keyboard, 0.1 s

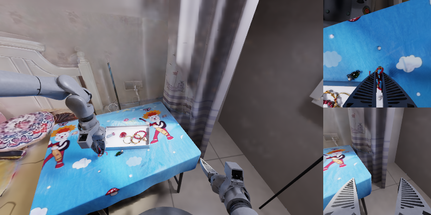R 253 565 342, 12 47 88, 99 0 -13, 119. L -328 610 434, -1 100 0, -100 -1 -9, 15. Base. Camera 670, 0 59 81, 100 0 0

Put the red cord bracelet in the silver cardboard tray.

L> d6 r5 w27 i1 e4 x15
